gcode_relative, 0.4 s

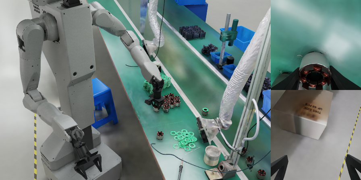R 603 -291 156, 80 -9 -59, 3 -98 18, 89. L 331 453 34, 0 0 -100, -100 -1 0, 44. Base. Camera 1448 -779 1317, -61 56 -56, 68 74 0

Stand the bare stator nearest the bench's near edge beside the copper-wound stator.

T2 G91 G1 X-3.7 Y-5.8 Z18.0 A-0.6 B0.7 C-0.1 S32.1
